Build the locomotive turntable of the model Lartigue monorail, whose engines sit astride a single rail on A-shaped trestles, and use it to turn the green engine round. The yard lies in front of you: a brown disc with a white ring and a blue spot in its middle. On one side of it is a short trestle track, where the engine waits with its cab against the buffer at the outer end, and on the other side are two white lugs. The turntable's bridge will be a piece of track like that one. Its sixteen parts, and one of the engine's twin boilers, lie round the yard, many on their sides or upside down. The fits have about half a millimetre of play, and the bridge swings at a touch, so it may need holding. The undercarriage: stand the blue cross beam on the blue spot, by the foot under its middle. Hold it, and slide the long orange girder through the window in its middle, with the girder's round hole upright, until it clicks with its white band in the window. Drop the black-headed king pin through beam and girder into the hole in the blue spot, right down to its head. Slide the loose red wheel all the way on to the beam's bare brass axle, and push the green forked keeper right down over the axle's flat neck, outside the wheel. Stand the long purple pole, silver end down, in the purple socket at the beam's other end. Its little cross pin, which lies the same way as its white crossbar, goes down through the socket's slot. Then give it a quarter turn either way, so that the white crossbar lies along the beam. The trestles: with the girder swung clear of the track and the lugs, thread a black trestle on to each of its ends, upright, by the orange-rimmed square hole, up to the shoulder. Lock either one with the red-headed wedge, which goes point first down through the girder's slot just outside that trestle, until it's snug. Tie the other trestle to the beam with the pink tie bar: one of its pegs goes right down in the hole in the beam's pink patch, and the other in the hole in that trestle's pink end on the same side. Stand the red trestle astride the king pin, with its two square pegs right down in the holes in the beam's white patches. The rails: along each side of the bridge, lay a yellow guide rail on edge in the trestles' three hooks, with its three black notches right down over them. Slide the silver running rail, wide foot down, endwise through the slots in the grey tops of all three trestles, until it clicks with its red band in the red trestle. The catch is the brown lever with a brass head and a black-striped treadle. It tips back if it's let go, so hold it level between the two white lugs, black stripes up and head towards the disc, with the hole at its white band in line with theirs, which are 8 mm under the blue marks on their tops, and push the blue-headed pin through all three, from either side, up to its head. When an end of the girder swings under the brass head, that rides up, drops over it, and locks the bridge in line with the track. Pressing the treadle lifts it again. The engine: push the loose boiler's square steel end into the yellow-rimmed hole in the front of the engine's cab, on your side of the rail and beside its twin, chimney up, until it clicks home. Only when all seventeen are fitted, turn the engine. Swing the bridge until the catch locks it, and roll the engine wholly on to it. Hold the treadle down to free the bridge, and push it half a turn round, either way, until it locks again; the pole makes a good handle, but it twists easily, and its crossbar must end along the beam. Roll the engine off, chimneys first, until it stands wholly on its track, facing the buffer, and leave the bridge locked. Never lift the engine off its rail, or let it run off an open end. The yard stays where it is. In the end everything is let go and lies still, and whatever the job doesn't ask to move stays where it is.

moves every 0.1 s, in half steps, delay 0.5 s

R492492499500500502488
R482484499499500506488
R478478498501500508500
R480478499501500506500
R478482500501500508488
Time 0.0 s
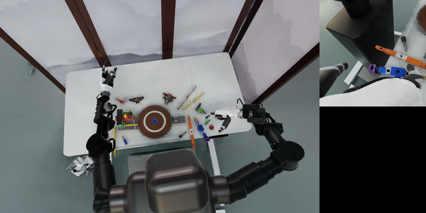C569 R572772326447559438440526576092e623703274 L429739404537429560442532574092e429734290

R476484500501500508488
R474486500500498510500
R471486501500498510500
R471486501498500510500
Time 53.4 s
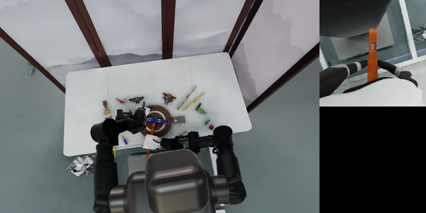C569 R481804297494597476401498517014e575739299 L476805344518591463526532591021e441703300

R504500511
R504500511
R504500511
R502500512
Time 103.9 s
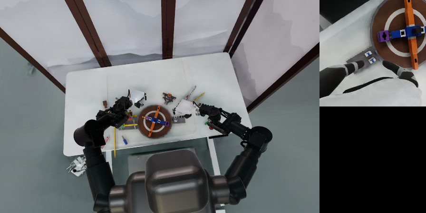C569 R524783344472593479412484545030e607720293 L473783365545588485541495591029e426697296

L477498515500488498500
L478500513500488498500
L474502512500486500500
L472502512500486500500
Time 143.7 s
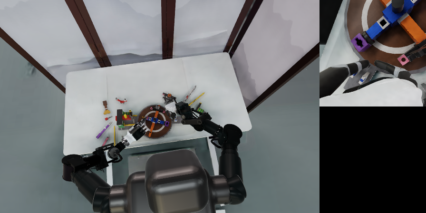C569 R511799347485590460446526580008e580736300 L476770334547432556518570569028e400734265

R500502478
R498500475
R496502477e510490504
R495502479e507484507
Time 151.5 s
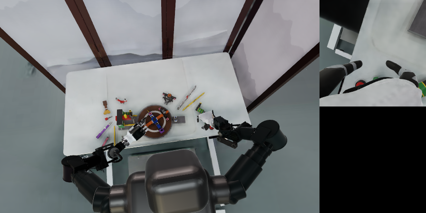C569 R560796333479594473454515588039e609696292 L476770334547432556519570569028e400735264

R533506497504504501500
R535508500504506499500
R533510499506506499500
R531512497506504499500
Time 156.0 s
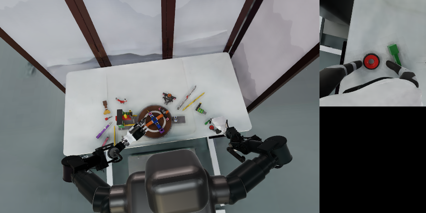C569 R580809333476597492465500594039e620710280 L476770334547432556519570569028e400735264

R500502500500500500492e506510489
R500502500500500500472e506508489
R510510489496502497474
hold
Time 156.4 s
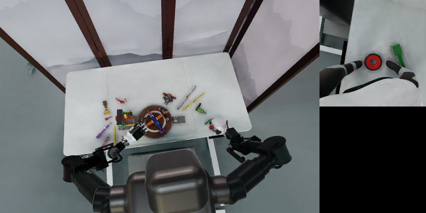C569 R580810332476597492466499594038e620711280 L476770334547432556519570569028e400735264

R497494506
R497496504
hold
R500496498
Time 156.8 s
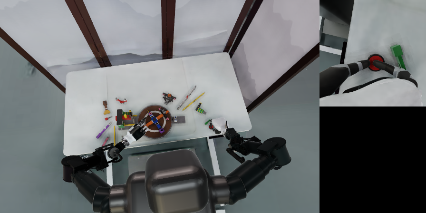C569 R580811332476597492465500594002e620712279 L476770334547432556519570569028e400735264

R500492498
R500486502
R499480504
R499484506
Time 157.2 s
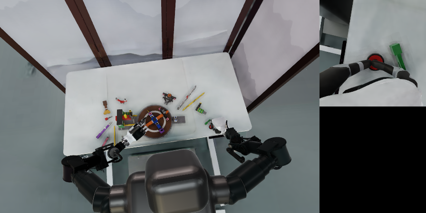C569 R580810333476597492466499594000e620712279 L476770334547432556519570569028e400735264

R501492504
R499496504
R497496504
R497498504
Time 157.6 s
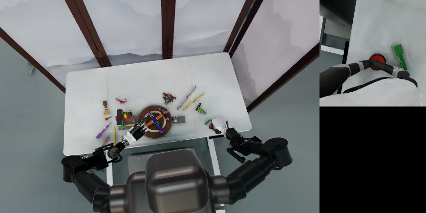C569 R580809332477597491466500594000e621711278 L476770334547432556519570569028e400735264

R497498504
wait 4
R500500500500500500540
R500500498500500500540
R502490498500500500528
R504480501500500500511
R508472503500500500506
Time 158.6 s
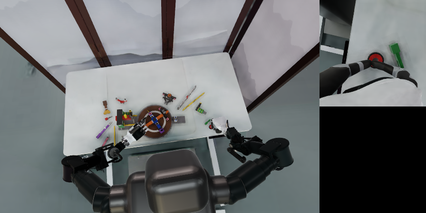C569 R580807333477597492466500594000e621710278 L476770334547432556519570569028e400735264

R508470501
R506482501
R504494501
hold
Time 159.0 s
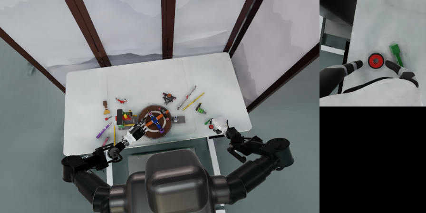C569 R580806332477597492465500594038e621709278 L476770334547432556519570569028e400735264

hold
R502500500498510510500
R502500500497518518500
R510504500495522519500
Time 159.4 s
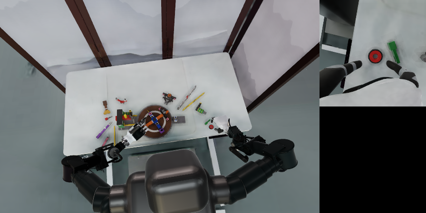C569 R581802333477597492465500594040e622706276 L476770334547432556519570569028e400735264

R512504500493522521500
R510508500495522519500
R511510498495522519500
R505512495496514512500
R501514494497504504500
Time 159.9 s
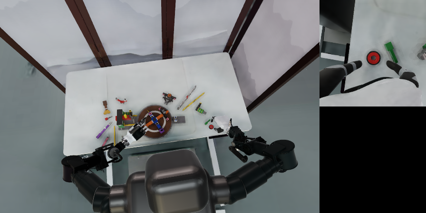C569 R580802333467594493474498596040e623707275 L476770334547432556519570569028e400735264

R497512495
R496512497500502502500e501516492
R496512497e502518490
R502522486494502501500
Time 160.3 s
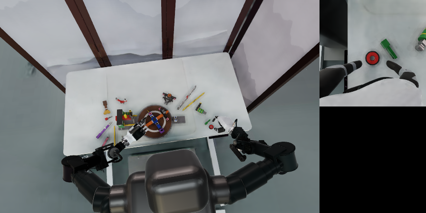C569 R582802334453588496489499599040e623708273 L476770334547432556519570569028e400735264

R501516492
R496510497500502502500
R496510497
R498508498
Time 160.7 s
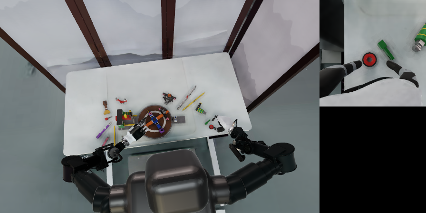C569 R581803335451587497490498600040e623710273 L476770334547432556519570569028e400735264

R500504498
hold
hold
hold
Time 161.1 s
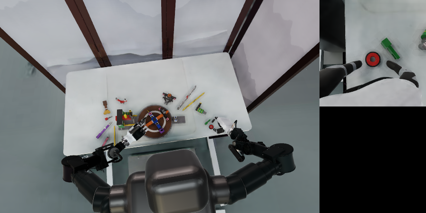C569 R581806334450587496492499600040e623712273 L476770334547432556519570569028e400735264

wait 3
R498506500
R496510499
R494508497
R496510497
R498512498498502500500
R496510497
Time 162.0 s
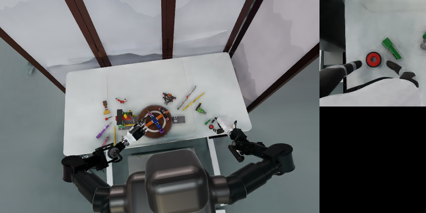C569 R581806334450587496492500600040e623713273 L476770334547432556519570569028e400735264

R496508497e501514492
R498510498e502516490
R504516488
R501508494498500500491
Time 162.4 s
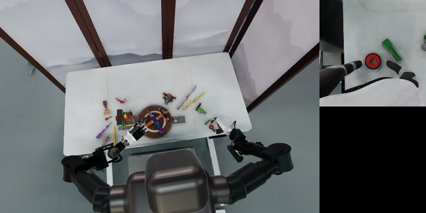C569 R580808334450587497492499600040e623714273 L476770334547432556519570569028e400735264

R500504502500500500491
R500504500500500500489
R500502500500500500492
R500502500500500500472
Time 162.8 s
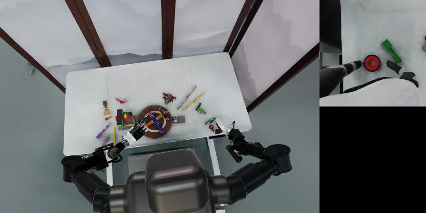C569 R579809334450586497493500600040e623716273 L476770334547432556519570569028e400735264

R500500500500500500474
R500500500500500500478
R500500500500500500478
R500500500500500500478
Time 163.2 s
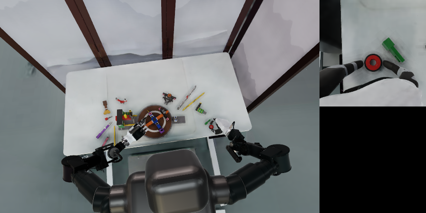C569 R580810334450586497493500600030e622717273 L476770334547432556519570569028e400735264

R500496500
R500492500
R502486500e506496487
R504480503e508492485
R508494491
R505498497
hold
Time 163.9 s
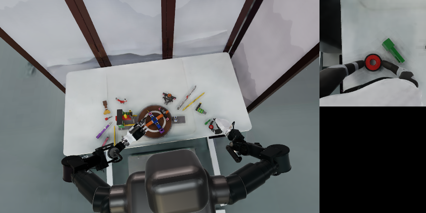C569 R579810333450586496493500600027e623717273 L476770334547432556519570569028e400735264

hold
R498490500504496501490 L502488500
R496482499506494503490 L506476503
R496478501507494505490 L505466507
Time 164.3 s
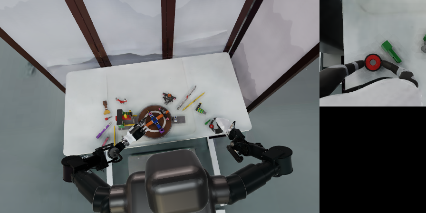C569 R579808334449586497493500600027e624716271 L476770334547432556519570569028e400735264

R496478501507494505490 L505466507
R498486500506496503490 L503476505
R494488501506496503490 L503476505500500500514
R488486502505494505490 L505474507500500500514
R486484502505494505490 L507468507502502500508
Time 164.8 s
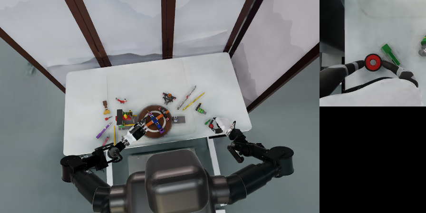C569 R578805334448585498490497599027e624715270 L476768334547432557518570569029e399733264

R486486502508494503490 L507468507
R486486502508494503490e504508487 L507468509
R484486501505494505490e504508487 L509468508
R485496490503494505490 L509468508
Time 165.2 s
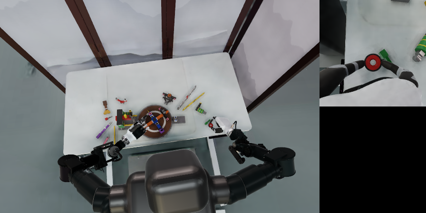C569 R577802334445584499487492599027e625714269 L477763335547433557518571568036e398731264

R488494496504496503490 L505476505
R484490501503496505490 L503482505504502503505
R477486502505494505490 L505484505505504505505
R473484502507492505490 L505482505507506505500
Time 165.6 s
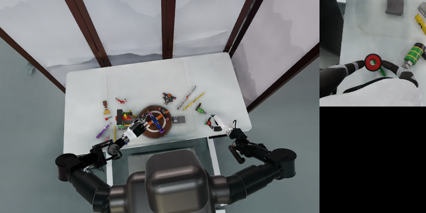C569 R573798336443582502483486598027e625715268 L478757337548433556518570569038e397728265

R473484504507492505490 L505482505505506505500
R473484504507494505490 L503482507505506507500
R471482505507494505490e499516492 L503482507507506507500
R471482505507492505490e500516490 L505482507507506505500
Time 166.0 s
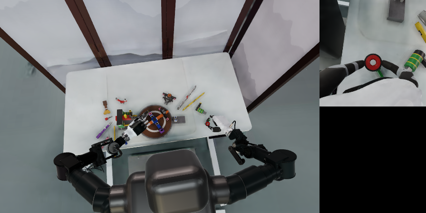C569 R571797335441580502480483597027e625715267 L479753338549433555518570569040e396726266

R485504490 L503488507504504503500
R483496495504496503490 L501490504503504505500
R475488502505494505490 L501490504505504507500
R471486503505494505490 L503488507507506507500
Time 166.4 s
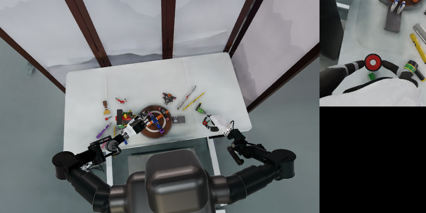C569 R566793336438578503476477594027e625716267 L480751338554433551518568571040e396723267

R471486503507494505490 L503488507507506505500
R471482505507494505490 L503488507505506505500
R471484505505494505490e497518493 L503490505505506507500
R471482505507494505490e497520493 L501488504507506507500
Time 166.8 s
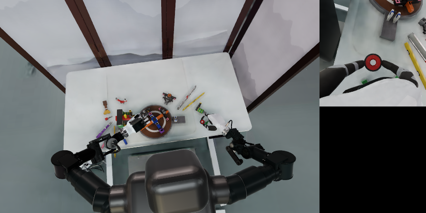C569 R562791336436576504473473593027e625718266 L481749339558433547519567572041e396722267

R479502493 L501492504505504505500
R476494498504496503490 L501492504505504505500
R473486502505494505490 L503492505505506507500
R471484503507494505490 L503490505505506507500
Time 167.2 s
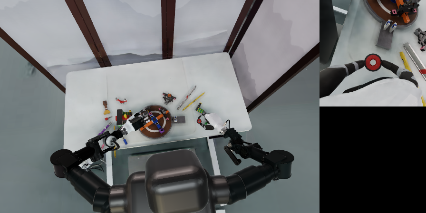C569 R556787337433574505471468590027e624720267 L482747340563434542519565574041e396720268

R471484505507494505490 L503490505505506507500
R469484505505494505490e494522497 L503492505507506507500
R471482505508494503490e493522495 L501492506507506505500
R474498496503496505490 L503492505505506505500
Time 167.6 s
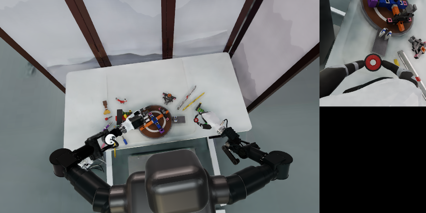C569 R552786337431572505469465588027e624722267 L482746340567436537519563575041e396718269

R476494498501496504490 L504492503505504505500
R475488502504494503490 L504492503505506505500
R473486506506494503490 L503494505505506507500
R471484505507494505490 L503492505505506507500
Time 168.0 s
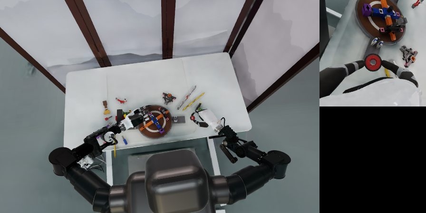C569 R546781339429570506466459585027e623725267 L483744341571438532519561577041e396717270

R471484505507494505490e490522498 L505494505505506507500
R472484508508496503490e490524498 L503494505507506507500
R472496497503496505490 L506492503505506505500
R472492499503494505490 L506492503505506505500
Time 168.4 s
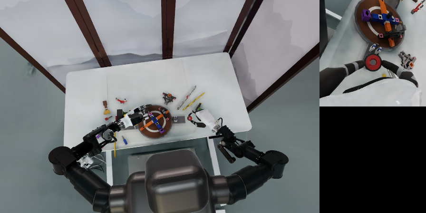C569 R542781339427568505465457583027e621727268 L483743342575439527520560578041e396715271

R477488502504496503490 L504494503505506505500
R477486506506496503490 L503494505505506505500
R473486506507494505490 L503494505505506507500
R471484505507494505490 L506494503505506507500
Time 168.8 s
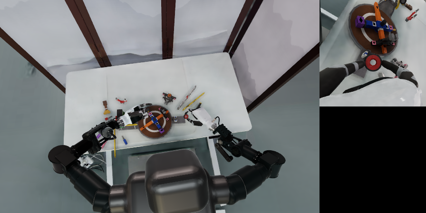C569 R536777340425566506463451579027e620731268 L484742342579442522520558579041e397714272

R471484505506494503490e488522502 L506494503505506507500
R471484505508494503490e486522502 L504494503505506507500
R472494499503496505490 L504494503507506505500
R471490501505496505490 L504494503507506505500
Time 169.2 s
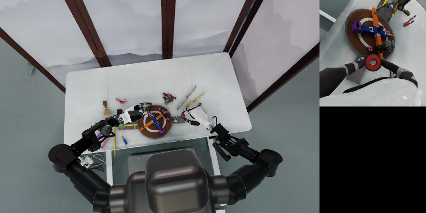C569 R532775340423564505462448577027e618733270 L484741343582445517521556580041e397713273

R475488504506496503490 L506496503505506505500
R475488502506494503490 L505494505505506505500
R473486504505494505490 L504496503505506507500
R471486503507494505490 L504496503505506507500
